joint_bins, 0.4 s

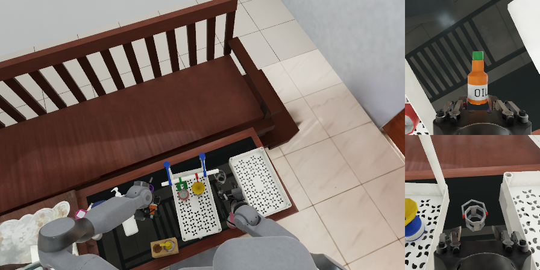R joints -53 63 -21 90 46 -24 31, 480 -59 54, 68 20 -71, 28 -96 -1, 58. L joints 5 -36 72 -87 75 -30 28, 422 296 31, 19 -3 -98, 17 99 0, 35. Camera 65 52 1461, 44 -1 -90, -3 -100 -1

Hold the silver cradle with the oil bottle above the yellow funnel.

137 139 125 103 124 137 121 168 128 128 128 128 128 128 128 0
